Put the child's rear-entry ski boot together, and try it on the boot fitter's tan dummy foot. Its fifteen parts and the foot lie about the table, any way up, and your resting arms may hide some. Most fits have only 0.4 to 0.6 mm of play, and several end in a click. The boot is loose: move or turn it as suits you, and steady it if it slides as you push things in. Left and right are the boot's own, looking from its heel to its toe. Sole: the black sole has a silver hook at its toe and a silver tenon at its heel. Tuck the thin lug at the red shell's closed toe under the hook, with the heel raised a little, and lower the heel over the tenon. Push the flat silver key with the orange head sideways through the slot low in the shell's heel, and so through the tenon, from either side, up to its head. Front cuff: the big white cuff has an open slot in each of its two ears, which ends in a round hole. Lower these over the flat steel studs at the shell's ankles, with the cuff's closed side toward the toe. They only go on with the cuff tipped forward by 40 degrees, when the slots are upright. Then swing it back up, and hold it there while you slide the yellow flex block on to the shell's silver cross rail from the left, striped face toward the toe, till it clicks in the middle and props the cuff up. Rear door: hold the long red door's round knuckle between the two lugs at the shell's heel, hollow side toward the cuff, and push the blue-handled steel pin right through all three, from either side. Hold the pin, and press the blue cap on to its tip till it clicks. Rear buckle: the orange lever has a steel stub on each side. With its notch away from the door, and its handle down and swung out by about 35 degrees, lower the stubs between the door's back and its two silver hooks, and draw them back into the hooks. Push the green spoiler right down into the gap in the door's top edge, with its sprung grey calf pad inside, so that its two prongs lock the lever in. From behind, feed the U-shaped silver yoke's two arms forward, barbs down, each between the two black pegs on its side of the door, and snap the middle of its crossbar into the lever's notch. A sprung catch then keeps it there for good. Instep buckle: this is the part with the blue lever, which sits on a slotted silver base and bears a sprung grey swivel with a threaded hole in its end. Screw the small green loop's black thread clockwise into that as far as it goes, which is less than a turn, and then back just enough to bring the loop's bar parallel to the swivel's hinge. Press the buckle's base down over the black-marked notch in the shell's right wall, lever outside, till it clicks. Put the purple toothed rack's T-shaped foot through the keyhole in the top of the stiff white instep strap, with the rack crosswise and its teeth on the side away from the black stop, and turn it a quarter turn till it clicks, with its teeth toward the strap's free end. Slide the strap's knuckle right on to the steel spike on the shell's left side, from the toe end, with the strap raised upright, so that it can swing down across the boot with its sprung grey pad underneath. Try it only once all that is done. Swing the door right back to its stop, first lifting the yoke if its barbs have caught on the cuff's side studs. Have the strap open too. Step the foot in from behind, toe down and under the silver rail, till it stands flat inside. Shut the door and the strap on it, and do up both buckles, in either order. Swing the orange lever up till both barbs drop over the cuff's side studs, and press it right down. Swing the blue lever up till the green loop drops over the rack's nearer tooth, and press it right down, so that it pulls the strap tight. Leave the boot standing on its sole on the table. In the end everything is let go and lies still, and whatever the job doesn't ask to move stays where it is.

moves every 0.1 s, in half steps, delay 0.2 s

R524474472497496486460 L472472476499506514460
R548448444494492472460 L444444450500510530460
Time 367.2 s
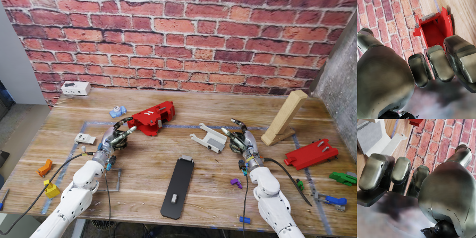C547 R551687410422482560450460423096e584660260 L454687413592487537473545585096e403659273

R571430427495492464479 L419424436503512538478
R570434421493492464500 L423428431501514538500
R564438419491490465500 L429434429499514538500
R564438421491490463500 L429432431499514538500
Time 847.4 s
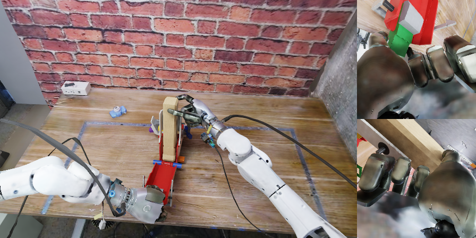C547 R495651405402500518482480404050e588650280 L480691327509585551599500483047e371604284

R500504498
R500504500
R500504500
R500504498
R500504498
R500504500
R500504500
R500504498
R500504498
R500502500
R500500500
R500500500500500500514
R500500500500500500512
R500502500500500500512
hold
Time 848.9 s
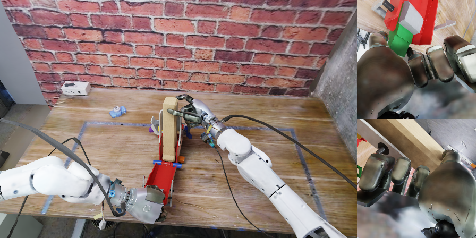C547 R495651404402500518482480404054e588650280 L480691327509585551599500483047e371604284

hold
hold
hold
R502502500500500500515
R502502500500500500515
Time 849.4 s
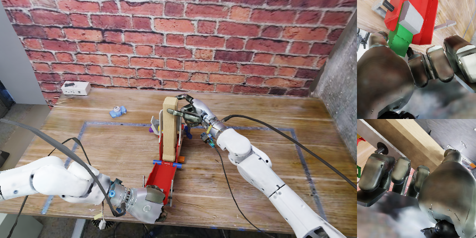C547 R495651404402500518483481403056e588650280 L480691327509585551599500483047e371604284

R502502500500500500508
hold
hold
hold
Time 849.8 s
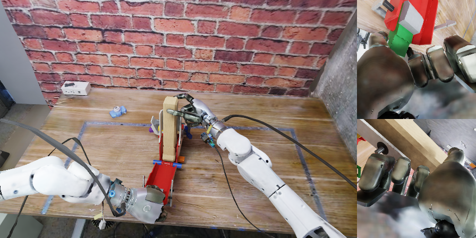C547 R495651405402500518483481403069e588650280 L480691327509585551599500483047e371604284

R514502497 L500500500500500500495
R526502496 L500500500500500500495
R540502495 L500500500500500500495
R544502493 L500500500500500500495
R552502492 L500500500500500500495
R553502490 L500500500500500500495
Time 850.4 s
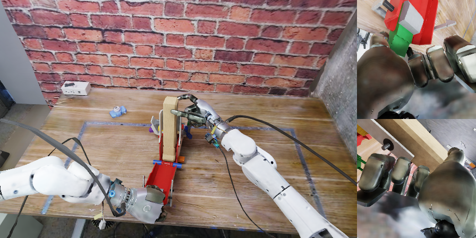C547 R502651403402500517483481403069e591649277 L480691327509585551599500483039e371604284

R550502492 L500500500500500500495
R530502496 L500500500500500500495
R524502496 L500500500500500500495
R522500494 L500500500500500500495
